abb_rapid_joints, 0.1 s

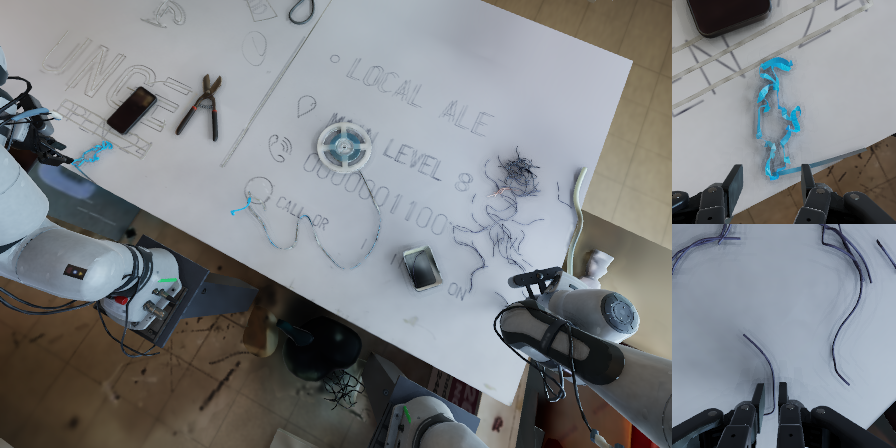R joints -28 13 10 -156 -13 169 -44, 375 -520 21, 0 0 -100, 63 -78 0, 16. L joints 9 26 56 -140 -51 144 135, 176 847 60, 10 -5 -99, -47 -88 0, 52. Camera 169 -73 943, 21 11 -97, 46 -89 0
T_ROB_R: MoveAbsJ [-28.3,13.2,10.5,-156.5,-13.4,169.1,-44.5], vmax, fine, tool0;
T_ROB_R: g_MoveTo 15.7;
T_ROB_L: MoveAbsJ [9.4,25.7,55.8,-140.3,-51.1,144.3,134.9], vmax, fine, tool0;
T_ROB_L: g_MoveTo 52.3;

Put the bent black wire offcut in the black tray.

T_ROB_R: MoveAbsJ [-27.7,13.9,9.7,-156.1,-14.2,169.5,-43.9], vmax, fine, tool0;
T_ROB_R: g_MoveTo 15.4;
T_ROB_L: g_MoveTo 51.6;
